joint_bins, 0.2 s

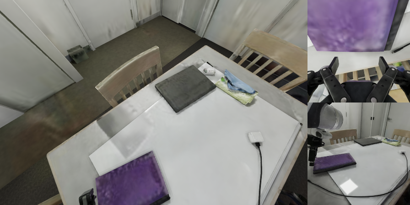R joints 32 58 2 -71 14 140 130, 650 463 49, 6 26 -96, -95 31 2, 88. Camera 655 194 544, 34 -29 -89, -65 -76 0

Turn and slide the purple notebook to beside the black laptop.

129 130 128 131 128 125 129 254
